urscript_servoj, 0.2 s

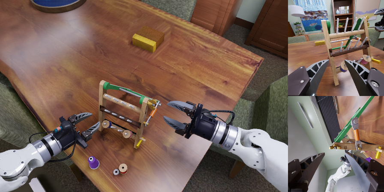R joints -21 -39 -13 -86 163 43 24, 449 35 224, 16 99 1, -28 6 -96, 57. L joints 15 15 40 -116 -54 -33 4, 385 303 134, 88 -42 -25, -45 -89 -11, 41. Camera 84 6 804, 56 18 -81, 30 -95 0
servoj([-0.3669, -0.6865, -0.2256, -1.5093, 2.8397, 0.7563, 0.4271]) # right
rq_move(80) # right
servoj([0.2655, 0.2665, 0.7045, -2.0316, -0.9370, -0.5830, 0.0654]) # left
rq_move(128) # left

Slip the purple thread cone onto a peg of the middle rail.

rq_move(77) # right
servoj([0.2798, 0.3308, 0.6304, -2.0490, -0.9265, -0.4862, -0.0535]) # left
rq_move(125) # left
